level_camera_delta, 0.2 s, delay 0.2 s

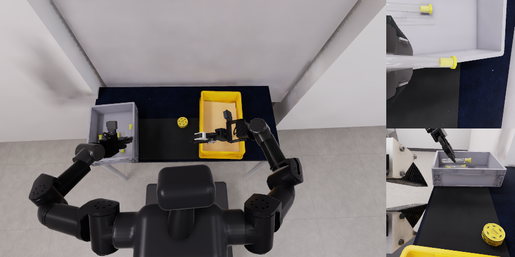R 11 1160 422, -79 61 6, 62 78 8, 35. L -379 1232 466, 14 81 56, 99 -15 -4, 18. Camera 1385, 1 92 39, 100 -1 0

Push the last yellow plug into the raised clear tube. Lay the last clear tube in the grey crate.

R502499502501500499501 L461552510490485501487
